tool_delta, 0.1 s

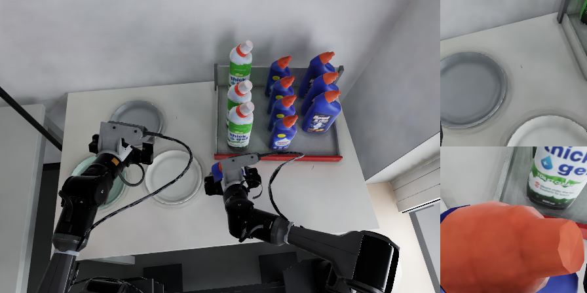R 25 822 263, -11 74 66, 98 -2 19, 93. L -214 698 315, 15 61 77, 98 0 -19, 92. Camera 974, 0 92 39, 100 0 0

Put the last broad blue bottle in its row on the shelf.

R495499510501500501501 L500500500500500500501
